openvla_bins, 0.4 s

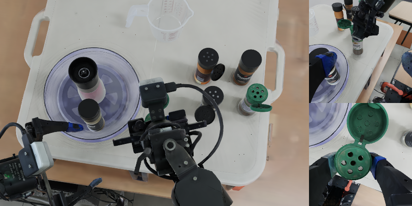R 1 40 845, -11 -16 98, 98 -20 7, 36. L -114 89 755, 89 -26 37, 37 89 -27, 92. Camera 911, 0 -30 -96

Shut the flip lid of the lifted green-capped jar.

133 134 127 128 118 92 0 165 148 143 133 139 128 254
